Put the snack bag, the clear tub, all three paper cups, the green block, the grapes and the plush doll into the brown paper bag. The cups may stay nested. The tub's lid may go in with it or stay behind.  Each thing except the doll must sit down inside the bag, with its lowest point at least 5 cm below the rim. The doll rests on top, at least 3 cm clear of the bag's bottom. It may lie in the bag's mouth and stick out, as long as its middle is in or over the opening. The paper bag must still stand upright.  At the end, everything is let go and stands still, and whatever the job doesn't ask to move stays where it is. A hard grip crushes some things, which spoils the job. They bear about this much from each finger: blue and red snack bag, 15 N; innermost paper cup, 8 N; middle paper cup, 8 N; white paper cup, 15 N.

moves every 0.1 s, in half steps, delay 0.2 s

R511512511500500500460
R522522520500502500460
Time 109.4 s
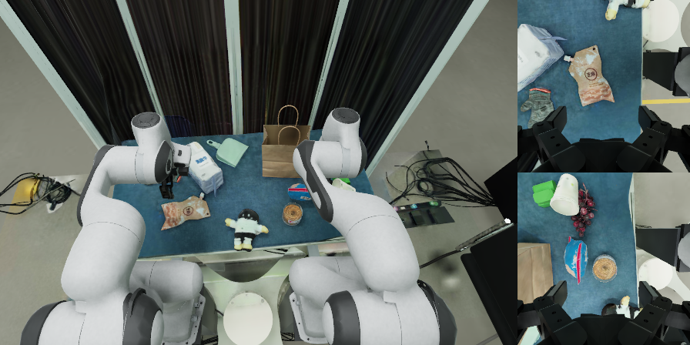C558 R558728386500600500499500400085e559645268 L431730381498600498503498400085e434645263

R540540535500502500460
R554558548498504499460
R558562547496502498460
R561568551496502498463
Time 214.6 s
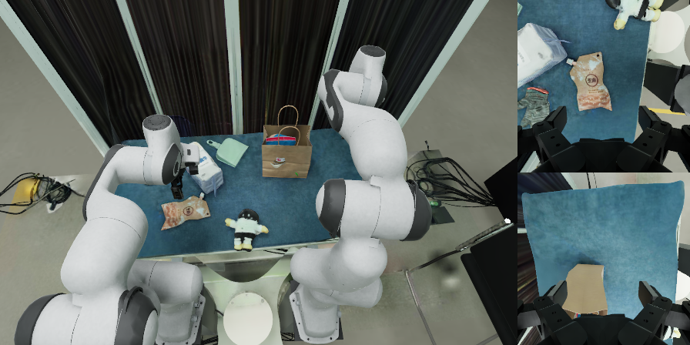C558 R582717435500600500502500400085e560638318 L437734382498600498517498401085e431644266

L571554496500460500500e479488530
L574556493500458500500e478488532
L575558490501456498500e480488533
L578560484501454498500e481488536
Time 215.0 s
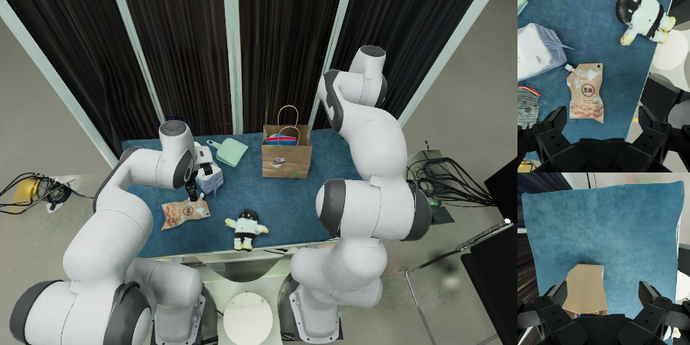C558 R582717435500600500502500400085e560638318 L447740382499600498534499406085e428643269

L577560480501452498500e483488536
L579562476501452498500e486488540
L579562471501450498500e488488540
L578562467501450498500e492488542
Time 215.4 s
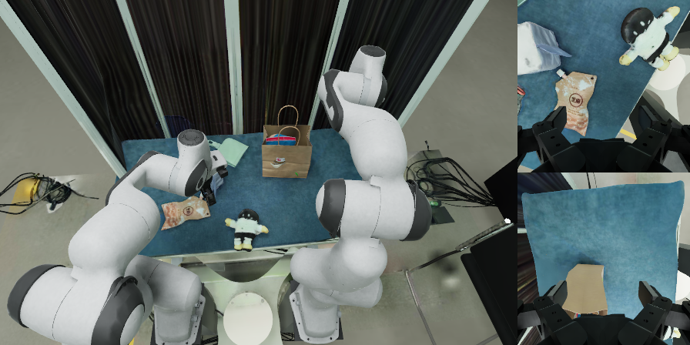C558 R582717435500600500502500400085e560638318 L457747380499600499554500416085e425641274

L578560463498450499500e493490543
L575560459498450499500e495490543
L572558456499450497500e498490542
L566558454501450498500e501492541
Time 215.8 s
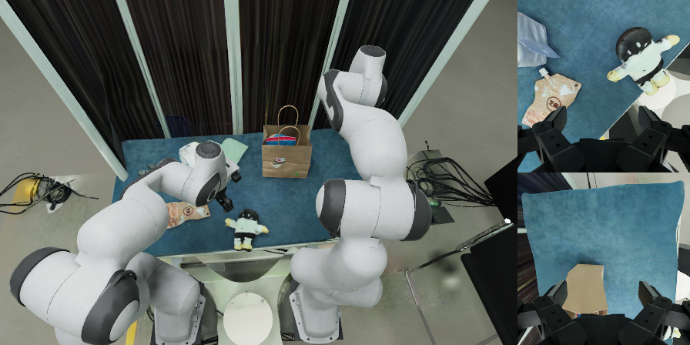C558 R582717435500600500502500400085e560638318 L469755376499600500573500431085e424640279

L562556449499452497500e504492538
L558554448499454497500e505492536
L553552448499456497500e507492535
L550550447499456497500e510494534
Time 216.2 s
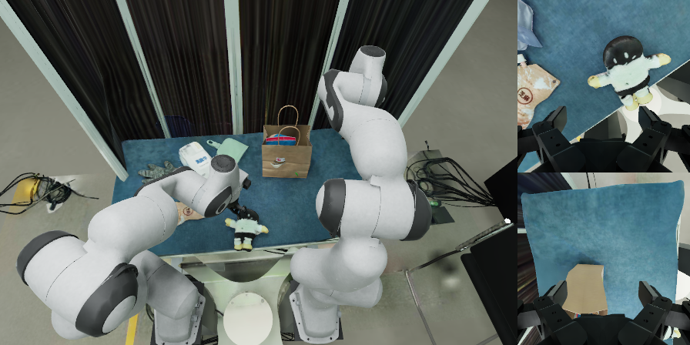C558 R582717435500600500502500400085e560638318 L478762370499600500587501450085e423639284

L545548447498458499500e511494532
L540544449498460499500e511494531
L537540452498464499500e512496529
L531538456499468497500e512496524
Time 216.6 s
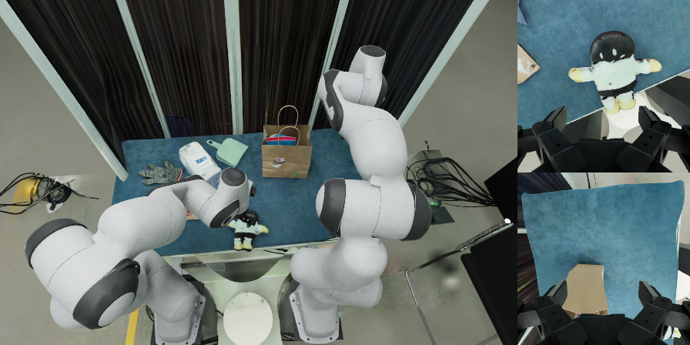C558 R582717436500600500502500400085e560638318 L485768363500600500595500469085e424638288

L525534460499472497500e511496522
L519530464499474497500e510498519
L515526467498478499500e508498516
L513522473498482499500e507498514
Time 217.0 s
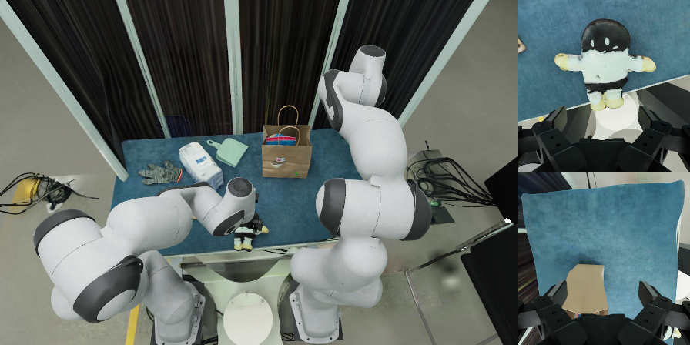C558 R582717436500600500502500400085e560638318 L490772357500600501599500483085e425637291

L510516480498486499500e508498512
L505514487498492499500e505498509
L502510490498494499500
L501510492
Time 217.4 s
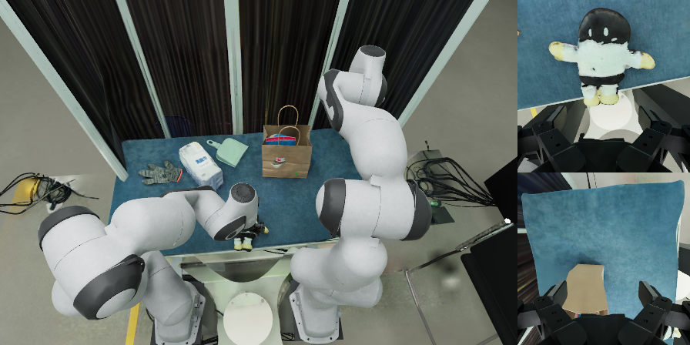C558 R582717436500600500502500400085e560638318 L492774354500600500600500490085e426637292

L500510494
L500510494
L500508494
L502506494
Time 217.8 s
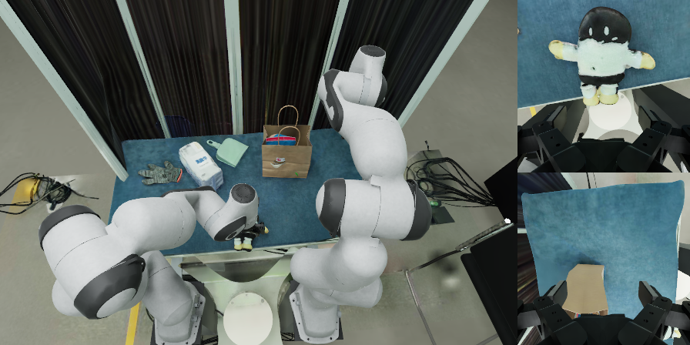C558 R582717436500600500502500400085e560638318 L492774354500600500600500492085e426637293

L502502496
hold
hold
hold
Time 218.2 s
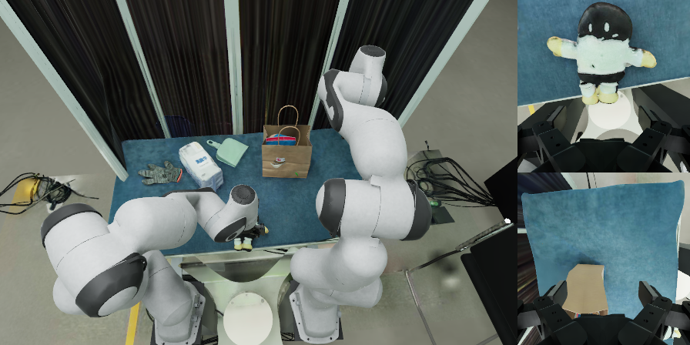C558 R582717436500600500502500400085e560638318 L492775353500600500600500493085e427637294

L498514499
L496530498498498499500
L493550497
L491566496496496500500
L491574496493496501500
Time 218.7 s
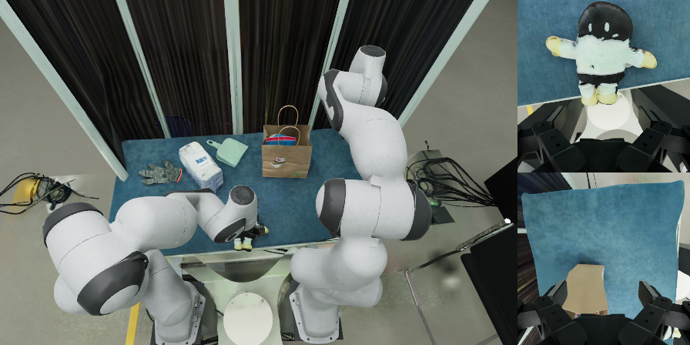C558 R582717436500600500502500400085e560638318 L492777353501600500600499494085e428637295

L490578498493496501500
L496572500495500502500
L497566503
L500558504
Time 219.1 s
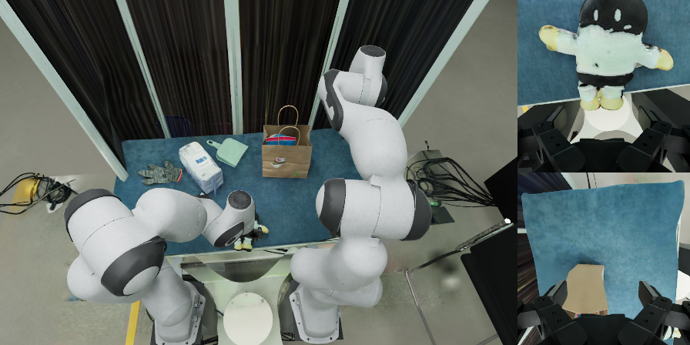C558 R582717436500600500502500400085e560638318 L490786352502600498600498498085e436637302

L502554505
L504552506
L508552507
L510548508497506501500
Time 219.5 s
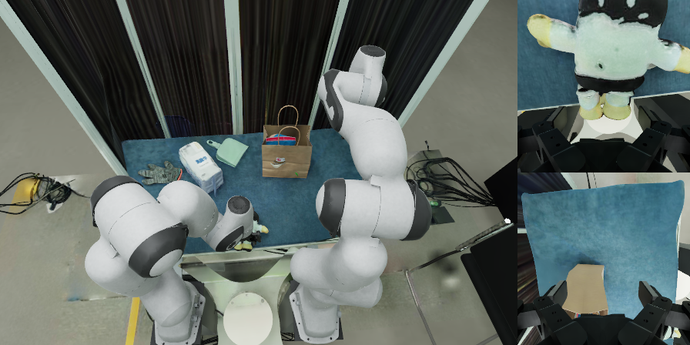C558 R582717436500600500502500400085e560638318 L489795352501600497600499499085e445638310

L510546508497506501500
L512534507499506502500
L513522505499506502500
L513512505499506502500
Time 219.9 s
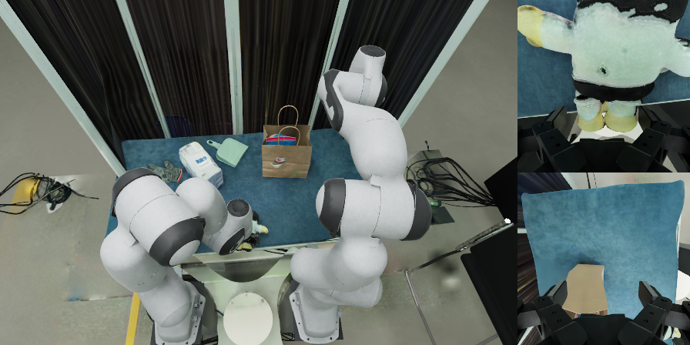C558 R582717436500600500502500400085e560638318 L488801352501600497600499499085e452640316

L513506505
L513502505498506499460
L510502506498504499460
L509502504498504499463
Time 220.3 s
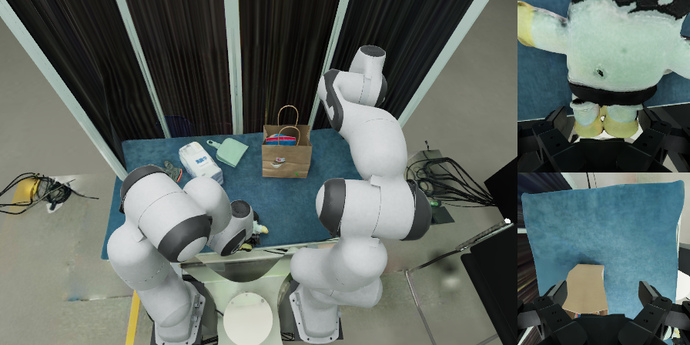C558 R582717436500600500502500400085e560638318 L489803352500600497600500498083e455642318

L506502502498504499472
L503504499497502501478
L502504501497502501478
L500504500497500501478
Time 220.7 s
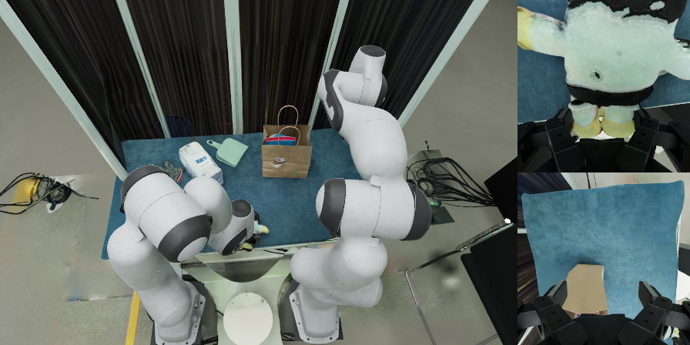C558 R582717436500600500502500400085e560638318 L490802353501600497600499497067e455642318

L500504500
L499504497
L499504497
L499504497
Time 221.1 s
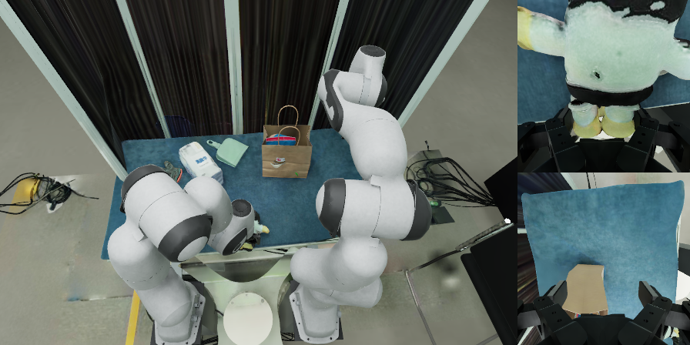C558 R582717436500600500502500400085e560638318 L490802353501600497600499497067e455642318

L499486497
L499468497
L499432497499510502490
L499396497500518500490
L496358498503524499490
L495332496503528497490
